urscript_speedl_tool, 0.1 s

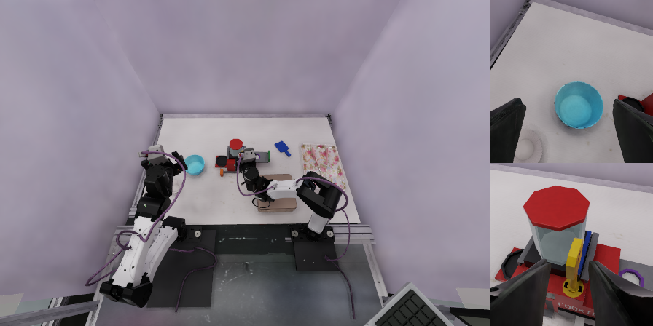R -8 778 499, -25 5 97, 97 1 25, 36. L -306 677 418, -21 17 96, 96 -16 24, 86. Camera 945, 1 86 51, 100 -1 0

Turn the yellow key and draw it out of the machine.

speedl(in_tool([-0.007, 0.003, 0.017, -0.02, 0.01, -0.01]), a=5) # right
rq_move(152) # right
speedl(in_tool([0.000, 0.000, 0.000, 0.00, 0.00, 0.00]), a=5) # left
rq_move(0) # left
